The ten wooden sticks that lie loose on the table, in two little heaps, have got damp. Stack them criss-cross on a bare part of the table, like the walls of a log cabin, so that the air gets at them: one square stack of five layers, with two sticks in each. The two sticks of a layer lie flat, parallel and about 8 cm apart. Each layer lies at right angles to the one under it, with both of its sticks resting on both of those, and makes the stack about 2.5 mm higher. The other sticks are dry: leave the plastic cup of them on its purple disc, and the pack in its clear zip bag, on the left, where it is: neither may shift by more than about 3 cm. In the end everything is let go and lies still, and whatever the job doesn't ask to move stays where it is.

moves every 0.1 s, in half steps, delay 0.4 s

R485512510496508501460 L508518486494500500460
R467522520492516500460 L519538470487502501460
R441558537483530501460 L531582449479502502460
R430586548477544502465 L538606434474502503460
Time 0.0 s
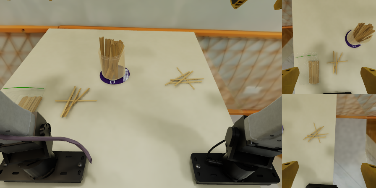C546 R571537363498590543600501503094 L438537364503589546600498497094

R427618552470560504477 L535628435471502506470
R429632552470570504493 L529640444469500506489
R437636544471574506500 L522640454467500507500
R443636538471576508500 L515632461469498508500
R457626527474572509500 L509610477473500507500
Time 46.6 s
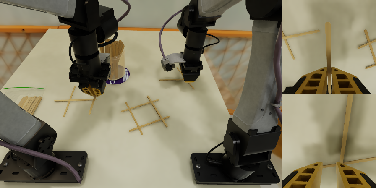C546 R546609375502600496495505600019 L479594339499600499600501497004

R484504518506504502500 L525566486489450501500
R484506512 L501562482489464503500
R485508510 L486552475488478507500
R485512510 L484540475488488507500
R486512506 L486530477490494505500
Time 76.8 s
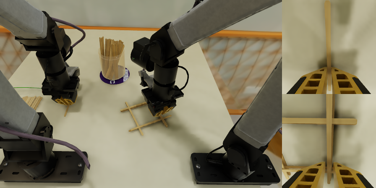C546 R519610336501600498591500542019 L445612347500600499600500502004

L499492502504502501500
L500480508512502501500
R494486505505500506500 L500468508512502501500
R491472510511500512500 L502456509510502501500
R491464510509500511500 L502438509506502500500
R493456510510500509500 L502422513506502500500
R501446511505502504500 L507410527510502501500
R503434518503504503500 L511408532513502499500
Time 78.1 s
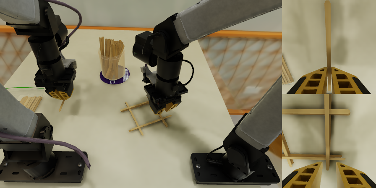C546 R521602336502600497592499540019 L446600343501600494600499502004

R560464615502508501500 L506470523511500499500
R562466618504508501500 L504472522511500499500
R562468618504506501500 L504472522511502499500
R560470611504506501500 L504478516510502501500
R559474605504506501500 L504484509506502500500
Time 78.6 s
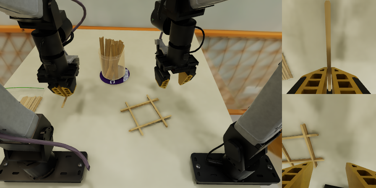C546 R531591355501600497597500526049 L448599344500600494600500502004

R551476590504506501500 L503492505
R546478580504504501500 L501496502
R535482560504502501500
R527484545
R519486526
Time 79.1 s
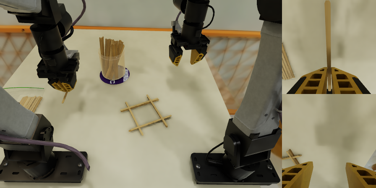C546 R543588377500600497599500517049 L449595346500600498600500502004

R513486518
R511488512
R509488511
R509488511
R511490512
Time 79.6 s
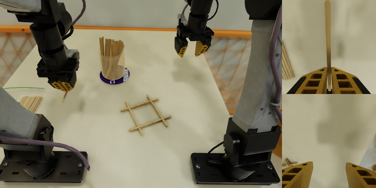C546 R546587384500600498599500515049 L449595346500600498600500502004

R510492509
R505496504
hold
hold
hold
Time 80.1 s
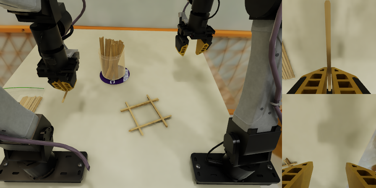C546 R548586385500600498599500516049 L449595346500600498600500501004

hold
L521500493500496500500
L541502487500492500500
L583502472500482500500
L610504457500474500500
L633506443498464501500
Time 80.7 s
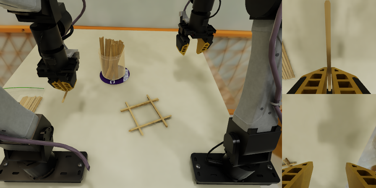C546 R548585385500600499599500516049 L450595346500600498600500501004

L639510436493454502500
L637512437493446502500
L636514448493442502500
L620526460495444503500
L608538467497446503500
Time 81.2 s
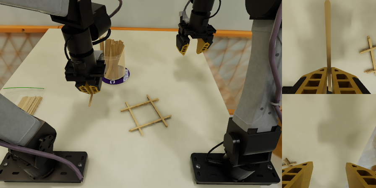C546 R548585385500600499599500516049 L475593339501600501600499503004

L566556480497452503500
L532568489497458503500
L504562493494470505500
L485560487493480508500
L480550484493488510500
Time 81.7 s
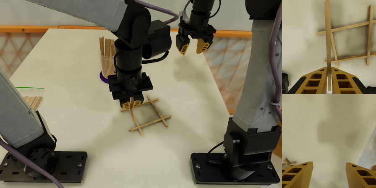C546 R548585385500600499599500516049 L501597330501600500596499527004

L480542484493494510500
L479534486493496510500
L479532488493498510500
L479532488493498510500
L479532488493500510500
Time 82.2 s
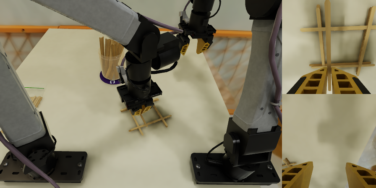C546 R548585385500600499599500516049 L504602331503600502592496540004

L484524489494500507500
L493512496
L498504499
hold
hold
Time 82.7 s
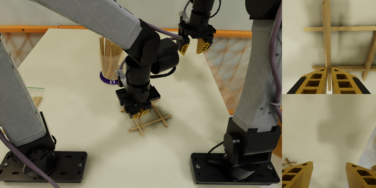C546 R548585385500600499599500516049 L502606329499600499591501541004

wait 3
L501502498
L501504496
L499508496
L499510498
L501516498
L501520498
L499514498
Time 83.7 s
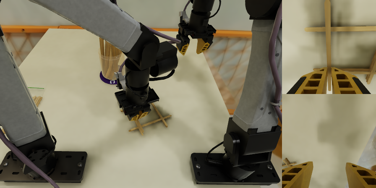C546 R548585385500600499599500516049 L502607329499600499591501541004

L499506498
L501500498500500500516
L501500498500500500516
L502500499500500500509
hold
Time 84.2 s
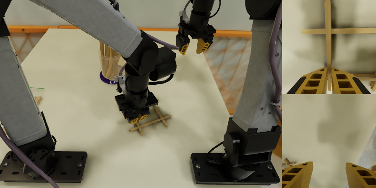C546 R548585385500600499599500516049 L501610329499600499591501541004

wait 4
L507484504504498495500
L512468510508500488500
L512454510508500488500
L510442509507500490500
L497424510506496493500
L491408516506492495500
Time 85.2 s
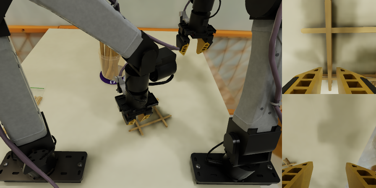C546 R548585385500600499599500516049 L501610329499600499591501541020

L470400533506486493500
L444404548506478493500
L416424559506474495530
L405440562506478495530
L408452559506482493513
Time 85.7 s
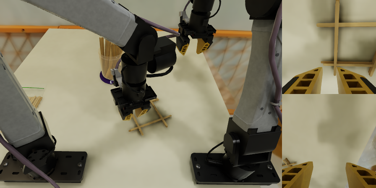C546 R548585385500600499599500516049 L498599328498600497590503543020

L414456554508486494500
L434460541508492494500
L451464534507498496500
L476468524509502496500
L491472518509504496500
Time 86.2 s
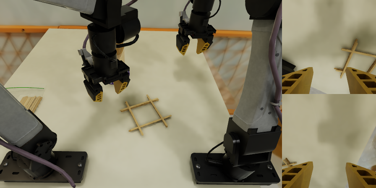C546 R548585385500600499599500516049 L478590338498600495578505562049

L496474513509504496500
L496474513509502496500
L496474513509502496500
L496474513509502496500
L499480512509502496500
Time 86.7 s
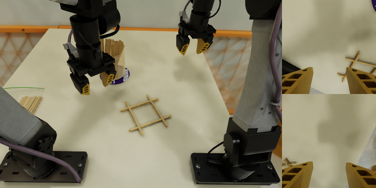C546 R548585385500600499599500516049 L472589341498600495577505564049

L498488506
L498496501
hold
hold
hold
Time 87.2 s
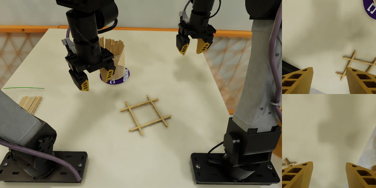C546 R548585385500600499599500516049 L472586342500600499578501563049

hold
hold
hold
hold
hold
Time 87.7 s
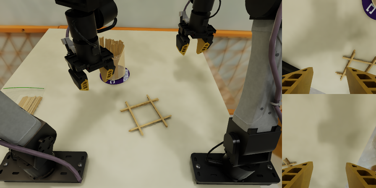C546 R548585385500600499599500516049 L472585342501600499578500563049

hold
hold
hold
hold
hold
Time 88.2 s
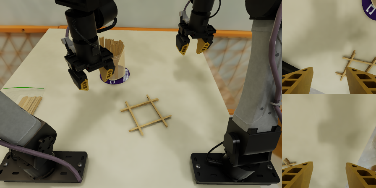C546 R548585385500600499599500516049 L472585342500600499578500563049

done
